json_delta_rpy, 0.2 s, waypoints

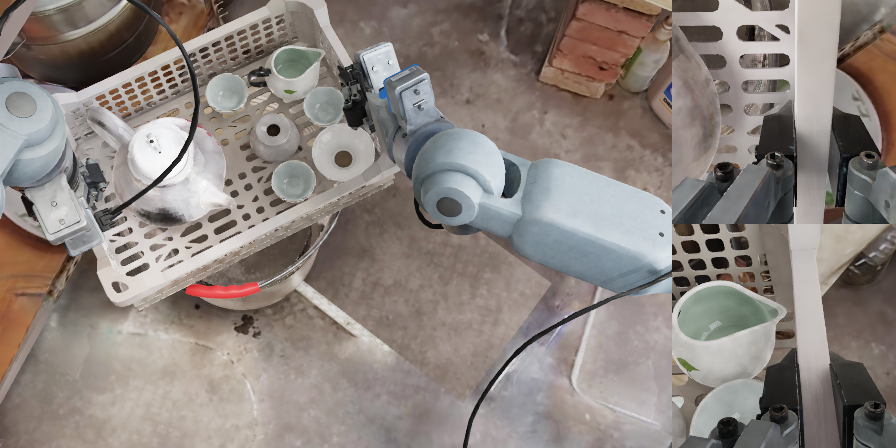R 625 -134 391, 80 13 -59, 15 -99 -1, 13. L 549 231 379, 7 2 -100, -15 99 1, 13. Camera 122 52 1444, 28 -10 -95, -32 -95 0

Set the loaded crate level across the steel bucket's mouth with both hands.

{"right": {"position": {"x": 2.0, "y": -0.2, "z": -22.0}, "rotation": {"roll": -0.7, "pitch": 0.0, "yaw": 0.2}, "grip": 0.01}, "left": {"position": {"x": 1.9, "y": -1.5, "z": -19.9}, "rotation": {"roll": -0.5, "pitch": 0.0, "yaw": 0.1}, "grip": 0.00}}
